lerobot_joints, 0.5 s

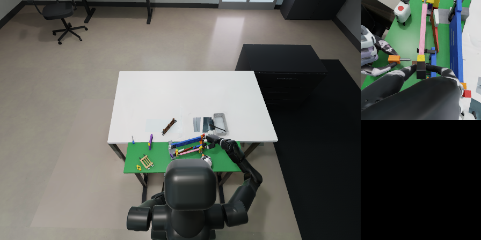R joints -41 -40 26 -9 -15 23 51, 450 -151 118, -14 53 -83, 95 31 3, 13, tips 3 95 165, 2 130 184, -10 96 122, -27 101 119, -48 106 117. L joints -22 -7 -62 5 147 10 -27, 394 -149 74, 94 13 -31, 24 -90 36, 13, tips -4 107 162, -3 142 170, 7 110 114, 24 113 115, 42 111 114. Camera -88 40 1249, 56 -3 -83, -4 -100 1
{"right_j1.pos": -41.3, "right_j2.pos": -40.0, "right_j3.pos": 26.2, "right_j4.pos": -9.2, "right_j5.pos": -15.5, "right_j6.pos": 23.4, "right_j7.pos": 51.3, "right_grip.pos": 14, "right_thumb_x.pos": 2.5, "right_thumb_y.pos": 94.6, "right_thumb_z.pos": 165.0, "right_index_x.pos": 1.5, "right_index_y.pos": 129.6, "right_index_z.pos": 183.6, "right_middle_x.pos": -10.4, "right_middle_y.pos": 95.9, "right_middle_z.pos": 121.6, "right_ring_x.pos": -27.3, "right_ring_y.pos": 101.2, "right_ring_z.pos": 119.3, "right_little_x.pos": -47.8, "right_little_y.pos": 105.9, "right_little_z.pos": 117.5, "left_j1.pos": -22.3, "left_j2.pos": -7.1, "left_j3.pos": -62.1, "left_j4.pos": 4.7, "left_j5.pos": 147.3, "left_j6.pos": 9.9, "left_j7.pos": -27.3, "left_grip.pos": 13, "left_thumb_x.pos": -4.1, "left_thumb_y.pos": 107.2, "left_thumb_z.pos": 161.9, "left_index_x.pos": -2.9, "left_index_y.pos": 142.3, "left_index_z.pos": 170.4, "left_middle_x.pos": 6.6, "left_middle_y.pos": 109.7, "left_middle_z.pos": 114.2, "left_ring_x.pos": 24.3, "left_ring_y.pos": 112.5, "left_ring_z.pos": 115.4, "left_little_x.pos": 42.3, "left_little_y.pos": 110.6, "left_little_z.pos": 113.6}

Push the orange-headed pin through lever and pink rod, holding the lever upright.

{"right_j1.pos": -41.3, "right_j2.pos": -40.0, "right_j3.pos": 26.2, "right_j4.pos": -9.2, "right_j5.pos": -15.5, "right_j6.pos": 23.4, "right_j7.pos": 51.3, "right_grip.pos": 0, "right_thumb_x.pos": 2.5, "right_thumb_y.pos": 94.4, "right_thumb_z.pos": 165.1, "right_index_x.pos": 1.5, "right_index_y.pos": 129.7, "right_index_z.pos": 183.6, "right_middle_x.pos": -10.4, "right_middle_y.pos": 95.9, "right_middle_z.pos": 121.6, "right_ring_x.pos": -27.3, "right_ring_y.pos": 101.2, "right_ring_z.pos": 119.3, "right_little_x.pos": -47.8, "right_little_y.pos": 105.9, "right_little_z.pos": 117.5, "left_j1.pos": -26.1, "left_j2.pos": -5.8, "left_j3.pos": -64.3, "left_j4.pos": 5.6, "left_j5.pos": 144.2, "left_j6.pos": 11.4, "left_j7.pos": -29.8, "left_grip.pos": 0, "left_thumb_x.pos": -4.2, "left_thumb_y.pos": 106.9, "left_thumb_z.pos": 162.1, "left_index_x.pos": -2.9, "left_index_y.pos": 142.2, "left_index_z.pos": 170.4, "left_middle_x.pos": 6.6, "left_middle_y.pos": 109.7, "left_middle_z.pos": 114.2, "left_ring_x.pos": 24.3, "left_ring_y.pos": 112.5, "left_ring_z.pos": 115.4, "left_little_x.pos": 42.3, "left_little_y.pos": 110.6, "left_little_z.pos": 113.6}
